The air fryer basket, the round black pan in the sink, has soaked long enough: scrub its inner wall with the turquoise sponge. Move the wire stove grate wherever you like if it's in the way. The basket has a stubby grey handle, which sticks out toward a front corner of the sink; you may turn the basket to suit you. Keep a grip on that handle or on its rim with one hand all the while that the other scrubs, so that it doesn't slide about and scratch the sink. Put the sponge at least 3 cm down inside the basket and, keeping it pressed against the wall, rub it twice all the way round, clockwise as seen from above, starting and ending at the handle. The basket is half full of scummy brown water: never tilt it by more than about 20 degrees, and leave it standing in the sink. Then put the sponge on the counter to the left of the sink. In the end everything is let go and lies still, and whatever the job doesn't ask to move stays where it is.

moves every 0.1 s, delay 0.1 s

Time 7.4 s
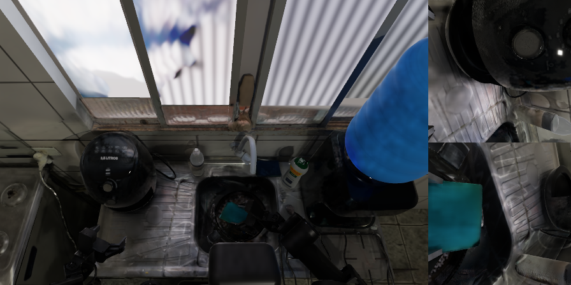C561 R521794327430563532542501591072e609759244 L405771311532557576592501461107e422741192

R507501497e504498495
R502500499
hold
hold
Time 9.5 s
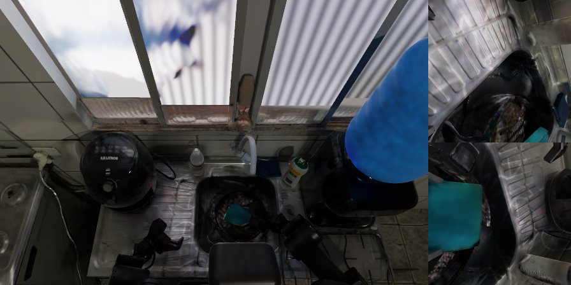C561 R523794325430564531541500591072e611758242 L462797316551565557576497436107e423751202

L567504486501512501500e502508511
L559500486502510500500e501507509
L551498485502509500500e501505507
L540497486502508500500e501504506
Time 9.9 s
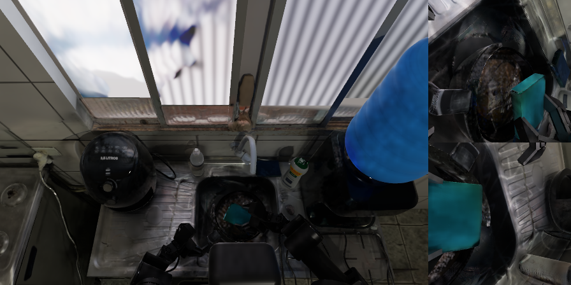C561 R523794325430564531541500591072e611758242 L487799310558565550566499425107e424754206

L530497489501506500500e501503504
L517498493e500502503
L507498498e499501501
hold
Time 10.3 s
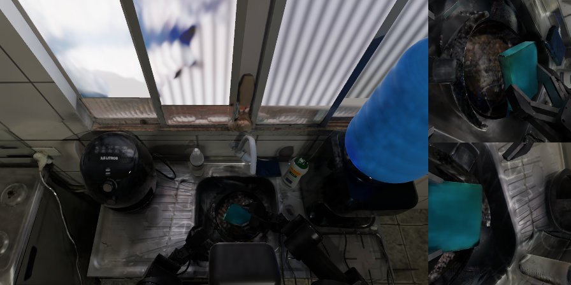C561 R523794325430564531541500591072e611758242 L497798306561564546561500421107e425755207

hold
hold
hold
R500507500496499496490 L500501500500500500487
R500513501491499492490 L499503501500500500487
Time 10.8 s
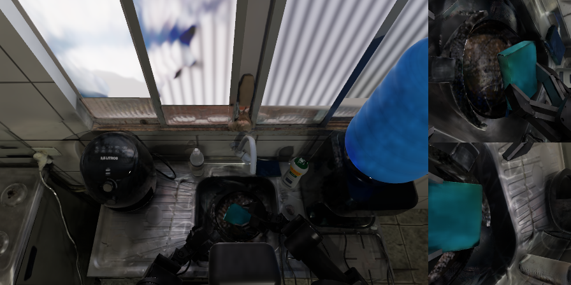C561 R524795325431566530541501591072e611758243 L497798306561564546561500421105e424755208

R498508503493499494490 L499503501500500500490
R497507504494498495490 L499503501500499500484
R499512502491498492490 L500503501501499500487
R498509503493499494490 L500503500500500500491
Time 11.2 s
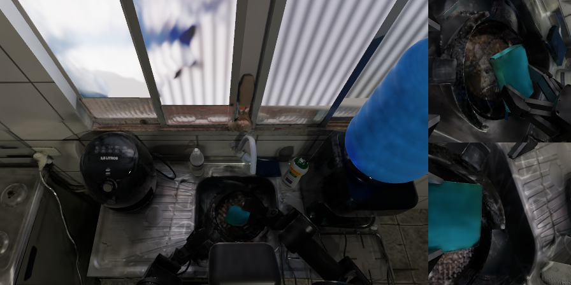C561 R524800325438576520540509591072e608759252 L497799307560564547561500421088e424756208

R497507504494498494490 L500504499499500500485
R499513502490498492490 L500505500500499500487
R498508504493498494490 L500504501500499500490
R497507504498499497490 L501504500500500499487
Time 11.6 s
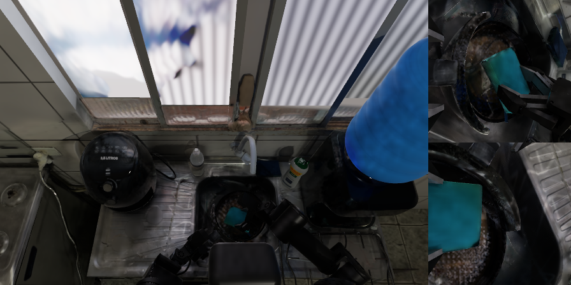C561 R524804325445583509539516591072e605758262 L497800307560564548562501421071e425756207

R498512501 L501504500500500499490
R499516499 L501506500499500500493
R499516499498500499490 L501505501
R499515498 L501504501
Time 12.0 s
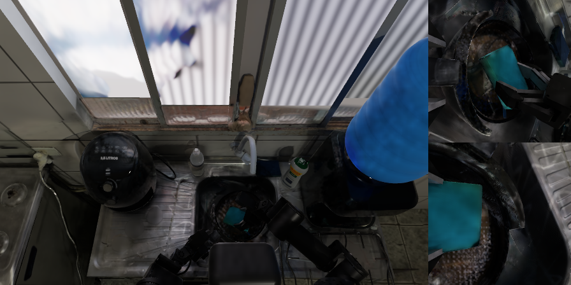C561 R524809326447584508539516591072e604758264 L497802307560564547562500421060e425756207

R498513500 L501504501
R499509500 L501503501
R499509498 L502503501500500499494
R499509499 L502504501500500499494
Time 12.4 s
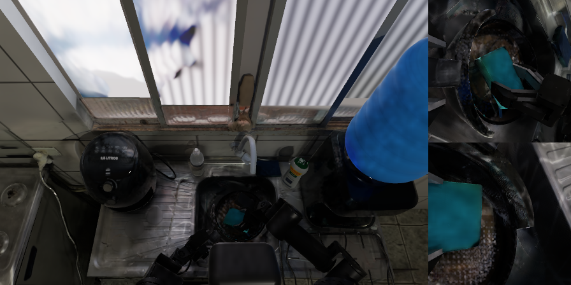C561 R524813326447585507539517590072e603759263 L497804307560565547561500421059e425756208

R499510499 L501505501
R499509499 L502504501
R499508499 L502503501
R499508499 L502503501
